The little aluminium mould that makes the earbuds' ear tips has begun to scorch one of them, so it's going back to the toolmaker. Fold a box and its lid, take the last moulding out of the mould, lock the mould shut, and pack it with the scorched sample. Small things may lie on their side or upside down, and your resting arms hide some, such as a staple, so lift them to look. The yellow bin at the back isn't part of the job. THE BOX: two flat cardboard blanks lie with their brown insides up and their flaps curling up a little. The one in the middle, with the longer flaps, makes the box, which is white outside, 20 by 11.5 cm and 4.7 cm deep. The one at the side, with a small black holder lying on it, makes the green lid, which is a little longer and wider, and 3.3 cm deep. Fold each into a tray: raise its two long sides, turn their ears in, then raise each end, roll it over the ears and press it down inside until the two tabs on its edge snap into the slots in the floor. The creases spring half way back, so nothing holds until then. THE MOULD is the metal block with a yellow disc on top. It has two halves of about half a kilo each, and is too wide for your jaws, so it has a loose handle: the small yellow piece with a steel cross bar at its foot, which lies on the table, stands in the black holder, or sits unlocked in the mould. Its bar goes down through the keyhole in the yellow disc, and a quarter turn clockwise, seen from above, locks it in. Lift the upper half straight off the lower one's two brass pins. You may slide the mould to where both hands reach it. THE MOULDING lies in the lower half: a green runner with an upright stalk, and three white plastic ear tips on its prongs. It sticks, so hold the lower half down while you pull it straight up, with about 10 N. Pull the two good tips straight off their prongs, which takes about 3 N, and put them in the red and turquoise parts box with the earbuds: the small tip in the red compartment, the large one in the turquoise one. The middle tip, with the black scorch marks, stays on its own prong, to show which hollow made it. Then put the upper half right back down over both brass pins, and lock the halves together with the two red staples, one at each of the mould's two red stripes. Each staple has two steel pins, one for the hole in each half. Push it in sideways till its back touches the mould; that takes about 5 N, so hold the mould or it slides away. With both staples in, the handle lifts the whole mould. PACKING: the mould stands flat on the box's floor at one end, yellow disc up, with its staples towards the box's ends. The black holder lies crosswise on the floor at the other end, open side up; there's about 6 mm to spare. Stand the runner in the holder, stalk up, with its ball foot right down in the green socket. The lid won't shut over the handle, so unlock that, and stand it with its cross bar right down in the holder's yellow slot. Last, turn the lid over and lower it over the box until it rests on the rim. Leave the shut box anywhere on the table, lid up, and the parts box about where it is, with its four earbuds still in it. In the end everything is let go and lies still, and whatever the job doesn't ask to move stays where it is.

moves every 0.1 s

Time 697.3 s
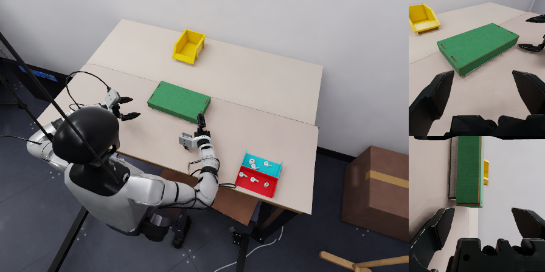C560 R492720397486510598503401511078e497695313 L430708405582535545549497413077e362688353

R503475475
R500478483
R497485494
R497494500
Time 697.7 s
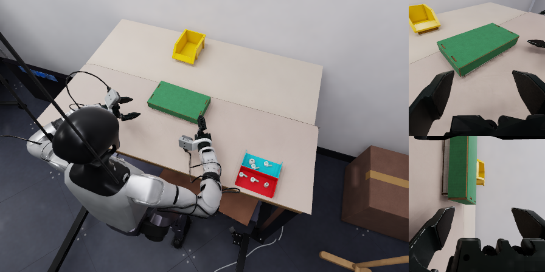C560 R493715392485509598503401510078e500693306 L430708405582535545549497413077e362688353

hold
hold
hold
hold
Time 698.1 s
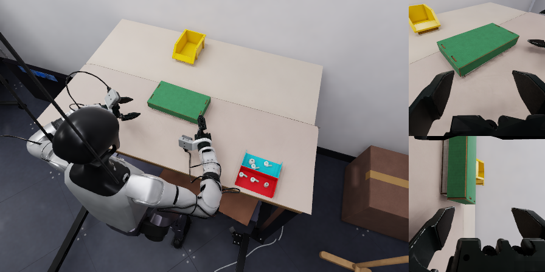C560 R493714392485509599503401509078e500693306 L430708405582535545549497413077e362688353

hold
hold
hold
hold
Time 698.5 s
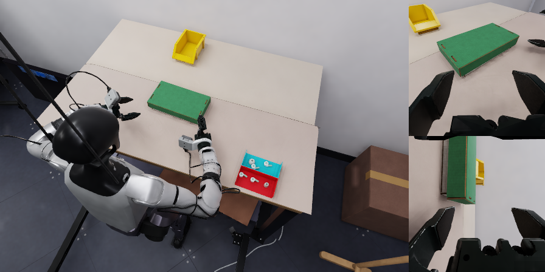C560 R493714392485509599503401509078e500692306 L430708405582535545549497413077e362688353

hold
hold
hold
hold
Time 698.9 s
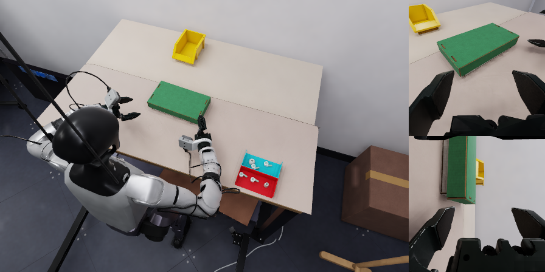C560 R493714392485509599503401510078e500692306 L430708405582535545549497413077e362688353

hold
hold
hold
hold
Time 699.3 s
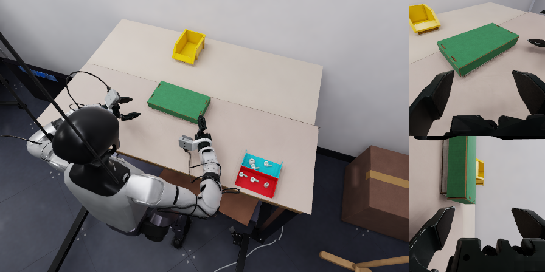C560 R493714392485509599503401510078e500692306 L430708405582535545549497413077e362688353

done
